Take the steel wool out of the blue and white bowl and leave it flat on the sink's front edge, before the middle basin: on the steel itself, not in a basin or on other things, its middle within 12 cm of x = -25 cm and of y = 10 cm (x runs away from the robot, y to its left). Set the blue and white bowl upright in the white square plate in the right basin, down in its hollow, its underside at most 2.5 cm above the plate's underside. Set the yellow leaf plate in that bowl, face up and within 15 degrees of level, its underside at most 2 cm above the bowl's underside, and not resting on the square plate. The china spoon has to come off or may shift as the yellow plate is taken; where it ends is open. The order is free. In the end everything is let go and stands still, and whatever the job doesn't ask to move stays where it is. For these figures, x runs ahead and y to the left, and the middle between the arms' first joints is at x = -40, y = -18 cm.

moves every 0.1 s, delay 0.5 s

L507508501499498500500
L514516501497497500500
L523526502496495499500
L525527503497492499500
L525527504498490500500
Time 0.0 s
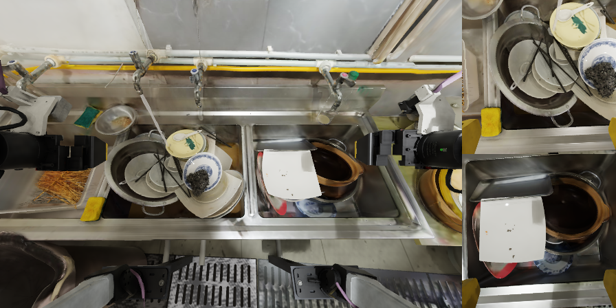C562 R580578295500587549600500500094 L415579293502588548600500497094

L524526506499488500500
L524526507499487500500
L523527507499486500500
L516519507500488500500
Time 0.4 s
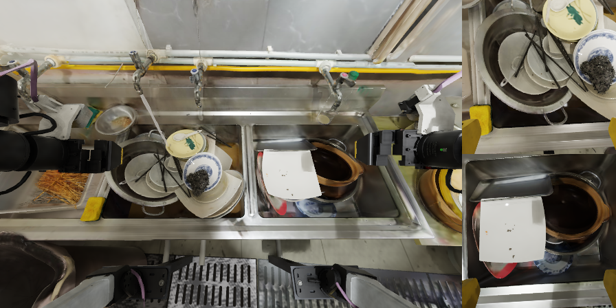C562 R580578295500587549600500500094 L421586293503591542600498497094

L516522507499488500500
L518525508498488500500
L523532507496488500500
L518526506497490500500
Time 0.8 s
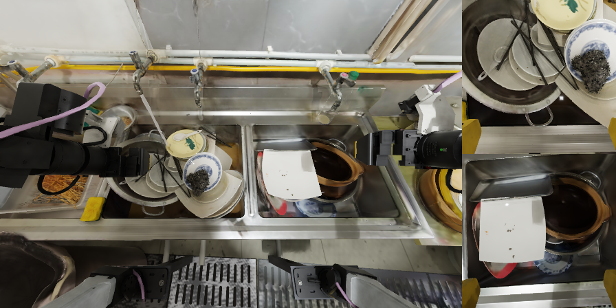C562 R580578295500587549600500500094 L432597294501593537600498502094

L518526506497490500500
L519526506497489500500
L524532506496489501500
L519527504496491501500
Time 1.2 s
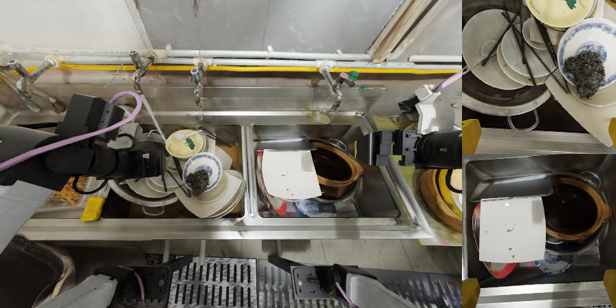C562 R580578295500587549600500500094 L439604295498594534600498510094

L518527504497490501500
L519527504497490501500
L523532504496489501500
L519528502496491501500
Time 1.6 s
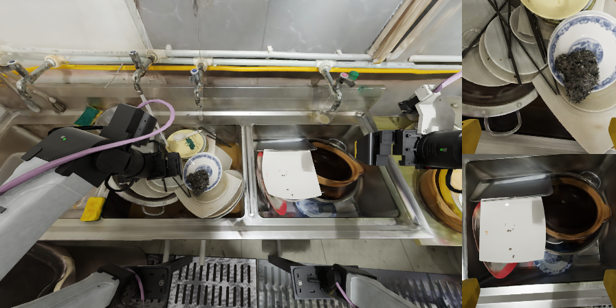C562 R580578295500587549600500500094 L447613296497596529599498516094

L516525502496491501500
L513521502497492501500
L513521502497492501500
L512518502497494501500
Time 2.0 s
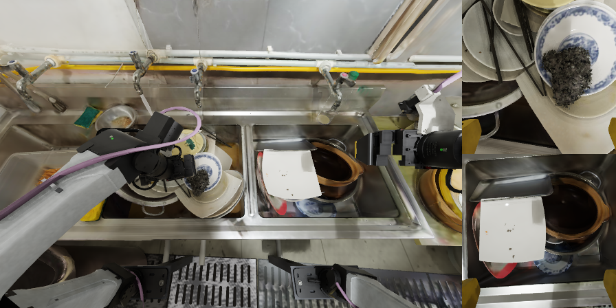C562 R580578295500587549600500500094 L455622297496597525598498522094

L510514502498494501500
L507510502499495501500
L507508502499496501500
L506506502499497501500
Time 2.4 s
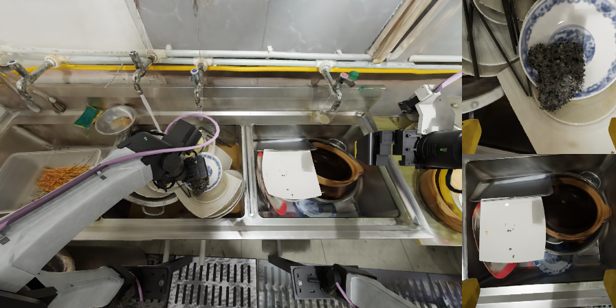C562 R580578295500587549600500500094 L461630298495598520596499528094

L506506502498497501500
L506506502498497501500
L506505502499497501500
L505504501
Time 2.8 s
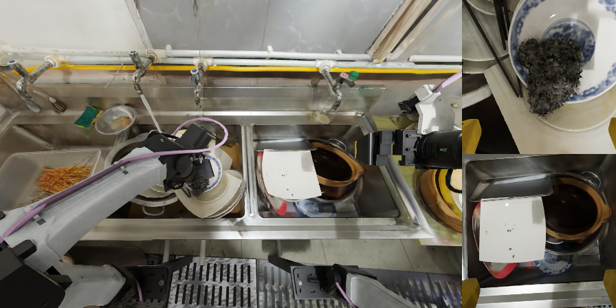C562 R580578295500587549600500500094 L464635298494598518595500532094

L503502500
hold
hold
hold
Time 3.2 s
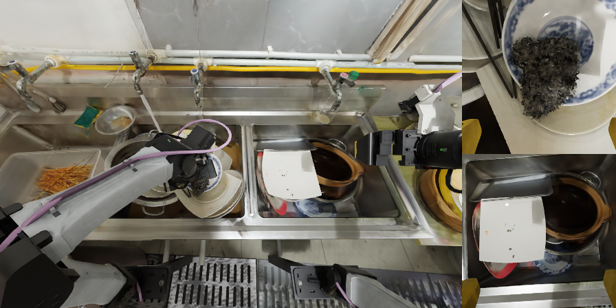C562 R580578295500587549600500500094 L466637298493598517594501533094

hold
hold
hold
L498499499
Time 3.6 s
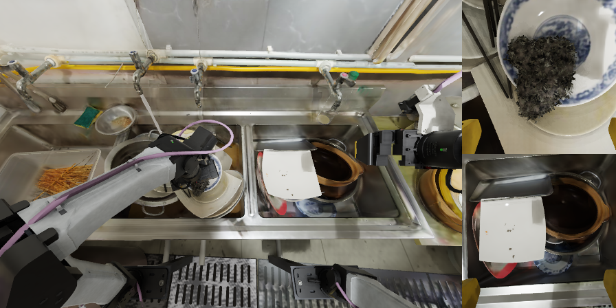C562 R580578295500587549600500500094 L467638299494598517594500534094

L497500499
L498500499
L498500499
hold
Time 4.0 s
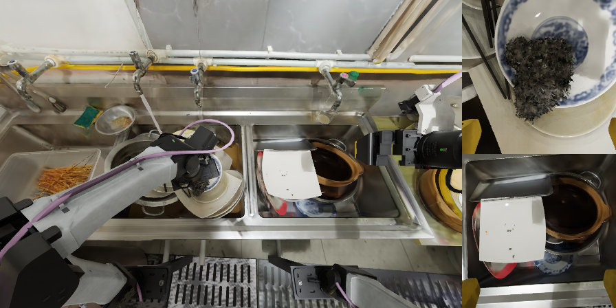C562 R580578295500587549600500500094 L468638299494598517594500535094

hold
hold
hold
L499511503500503497500
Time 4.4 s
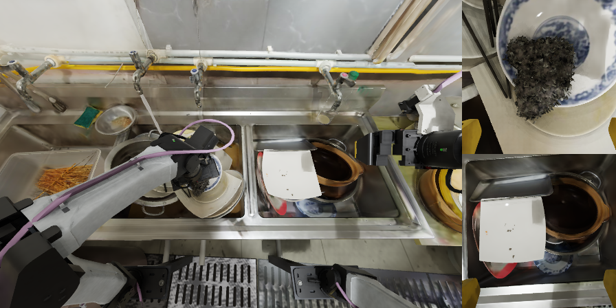C562 R580578295500587549600500500094 L468638299493598516594501535094

L498521505501506495500
L498535506502510492500
L498540507502512491500
L502533510503511490500
L507526513503509491500
L508522512503506493500
L507521509502504495500
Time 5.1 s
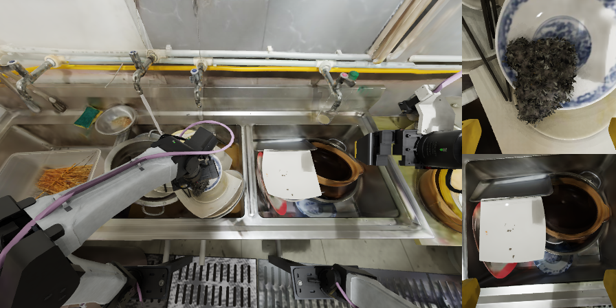C562 R580578295500587549600500500094 L467641299494598517594500533094

L504516504501503496500
L502514503501502496500
L501512502501502497500
L501514502500502497500
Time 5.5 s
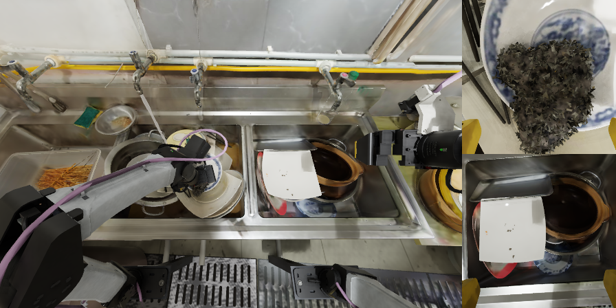C562 R580578295500587549600500500094 L465650300499599517596496526094

L501515501499501497500
L500515500
L500512499
L499511499500501498495
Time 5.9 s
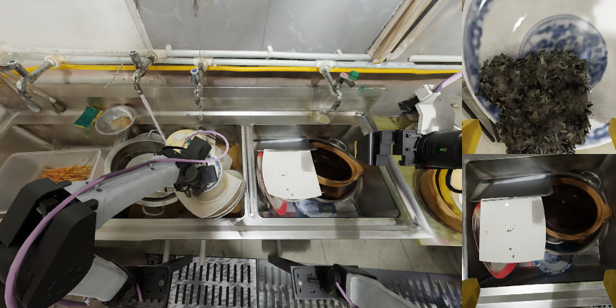C562 R580578295500587549600500500094 L467654302502598519597493524094

L500510499500501498495
L500509499500501498495
L499507498499501498495
L499506498499501498495
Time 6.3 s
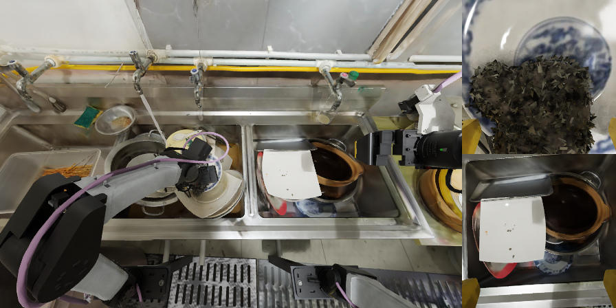C562 R580578295500587549600500500094 L467657303502598519597493524094

L499506498499501498495
L499506497499501498495
L499505498499501498495
L499503498499501499495
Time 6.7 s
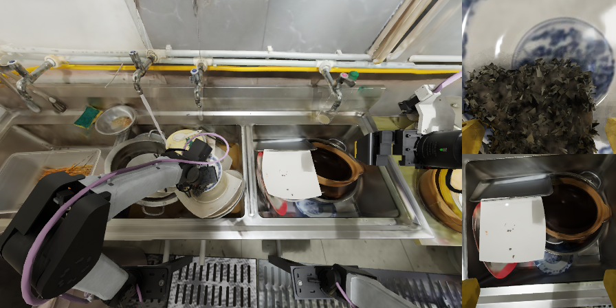C562 R580578295500587549600500500094 L467658304503598520597492524088

L501501500500501499495
L501500500500501500495
L500500500500500500495
L500500500500500500495
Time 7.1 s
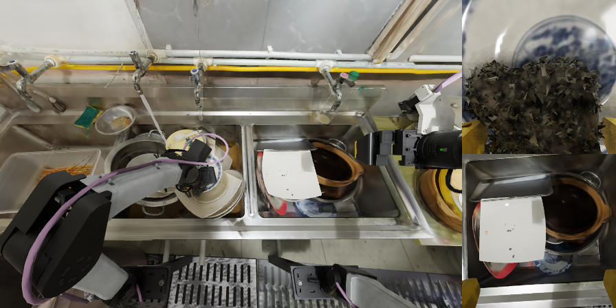C562 R580578295500587549600500500094 L467659303504598519597492523081

L500500500500500500495
L500500500500500500495
L500500500500500500495
L500500500500500500495
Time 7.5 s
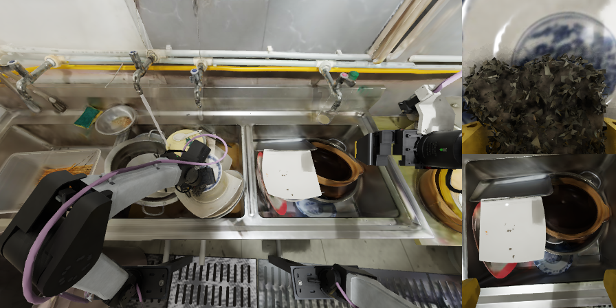C562 R580578295500587549600500500094 L467660303505598519597491523075

L500500500500500500495
L500500499500500500495
L500500499500500500495
L500500499500500500495
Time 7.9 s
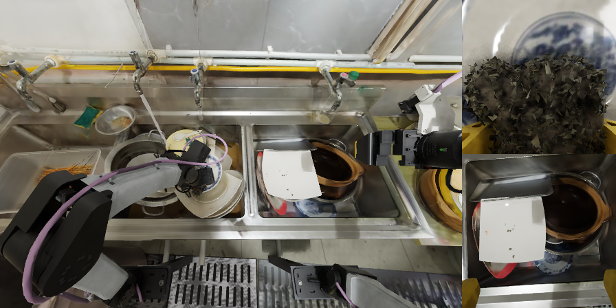C562 R580578295500587549600500500094 L467660303505598519597491522068

L500500500500500500495
L500500500500500500508
hold
hold
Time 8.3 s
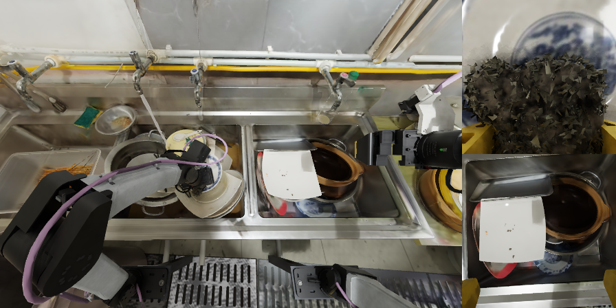C562 R580578295500587549600500500094 L467660303505598519597491522064

hold
hold
L500487499
L500475498
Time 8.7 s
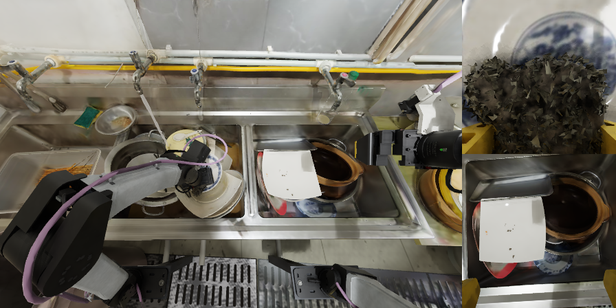C562 R580578295500587549600500500094 L467660303505598519597491522063

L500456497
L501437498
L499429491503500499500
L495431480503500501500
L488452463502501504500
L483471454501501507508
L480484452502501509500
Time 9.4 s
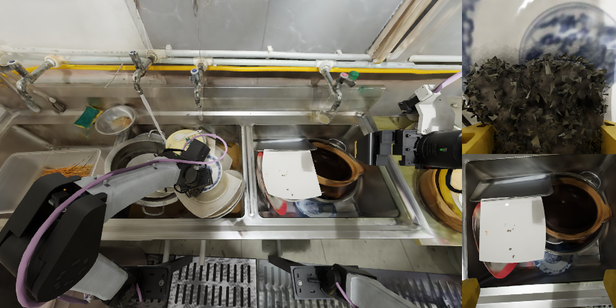C562 R580578295500587549600500500094 L466656301504599516597493523063

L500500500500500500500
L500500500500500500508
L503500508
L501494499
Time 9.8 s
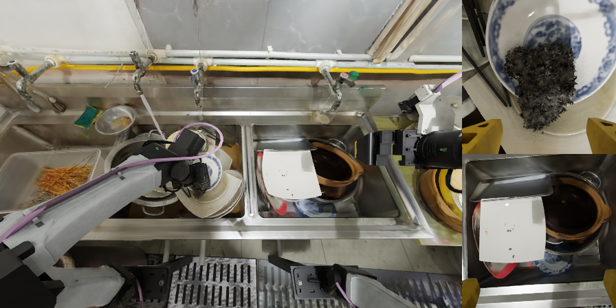C562 R580578295500587549600500500094 L466639299506598521597490521062

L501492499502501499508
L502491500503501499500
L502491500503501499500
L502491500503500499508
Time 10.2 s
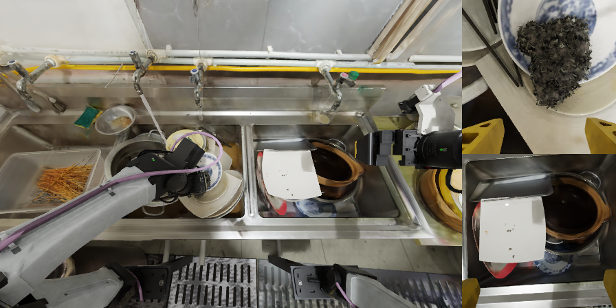C562 R580578295500587549600500500094 L464638291502598519598494519059

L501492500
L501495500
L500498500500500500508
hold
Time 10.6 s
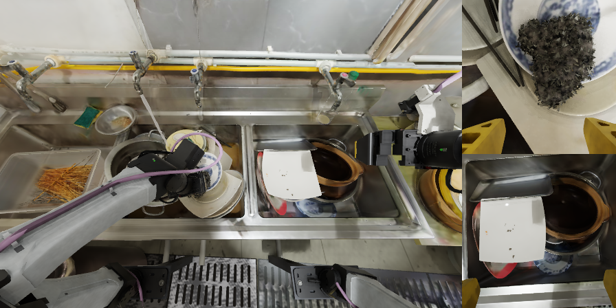C562 R580578295500587549600500500094 L463639290502598519598494519058

hold
L499500500500499500508
hold
hold
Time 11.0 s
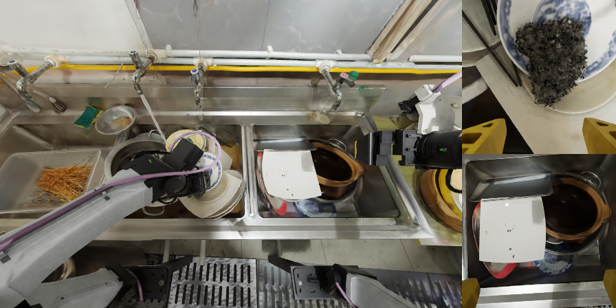C562 R580578295500587549600500500094 L464637290503598521598493519056

L500500501500500500508
hold
hold
L500500501500500500508
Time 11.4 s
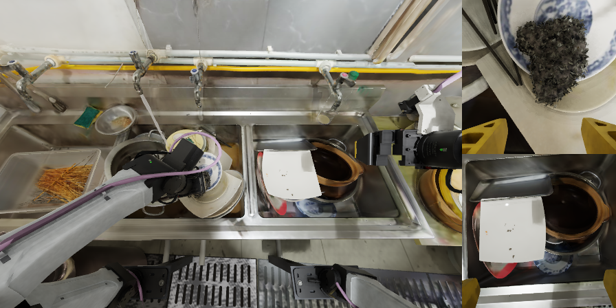C562 R580578295500587549600500500094 L464637290503598521598493519054

hold
hold
L501500500500500500508
L500500500
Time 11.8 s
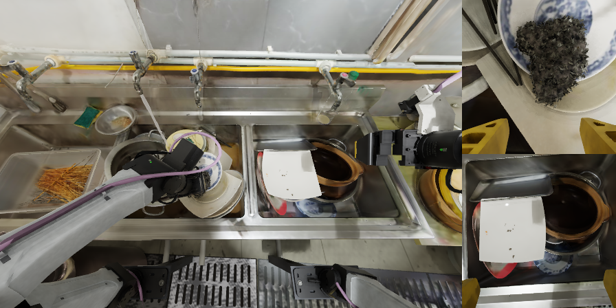C562 R580578295500587549600500500094 L464637290503598521598493519052

L500500501
L500500501500500500508
hold
hold
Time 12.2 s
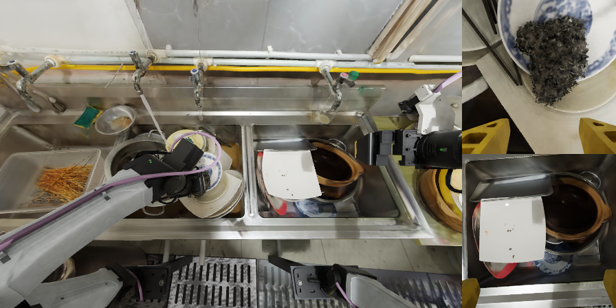C562 R580578295500587549600500500094 L464637290503598521598493519051

L500500500500500500508
L500499501
L500499500
L500500500500500500508
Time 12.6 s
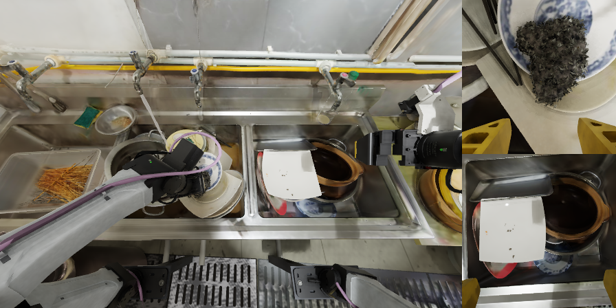C562 R580578295500587549600500500094 L464637290503598521598493519048

L500500500
hold
L500500500500500500508
hold
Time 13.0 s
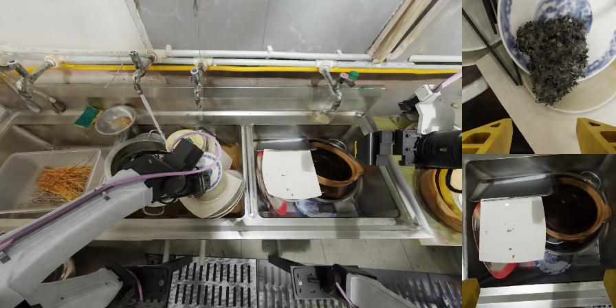C562 R580578295500587549600500500094 L464637290503598521598493519047

hold
L500500500500500500508
hold
hold
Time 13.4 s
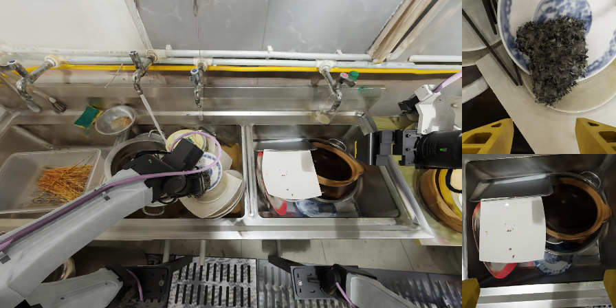C562 R580578295500587549600500500094 L464637290503598521598493519045

L500500500500500500508
hold
hold
L500500500500500500508
